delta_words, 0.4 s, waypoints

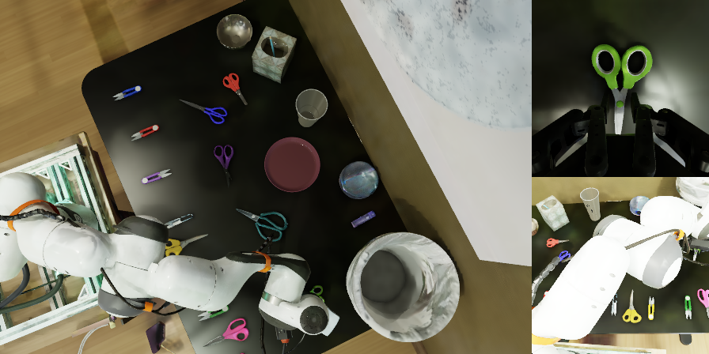R 107 1401 -213, 0 100 0, 16 0 -99, 32. Camera 1414, -1 99 13, 100 1 0

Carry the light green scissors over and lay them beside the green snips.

R left 1 up 14 away 1 tipaway 0 close 31
